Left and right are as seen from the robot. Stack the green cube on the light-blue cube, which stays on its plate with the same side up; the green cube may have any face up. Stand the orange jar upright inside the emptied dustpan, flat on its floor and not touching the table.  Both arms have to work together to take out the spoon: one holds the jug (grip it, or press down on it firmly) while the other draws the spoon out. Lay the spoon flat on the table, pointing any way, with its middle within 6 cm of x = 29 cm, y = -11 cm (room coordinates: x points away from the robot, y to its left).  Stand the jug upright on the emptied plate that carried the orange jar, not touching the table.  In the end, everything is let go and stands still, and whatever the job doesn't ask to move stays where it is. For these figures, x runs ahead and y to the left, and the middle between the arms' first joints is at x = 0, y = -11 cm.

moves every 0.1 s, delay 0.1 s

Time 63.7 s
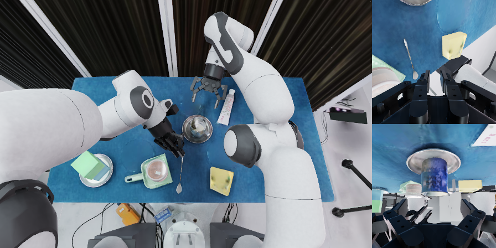C568 R518685344472549417595500469085e552633288 L495683293549571449577437487019e440555242

done
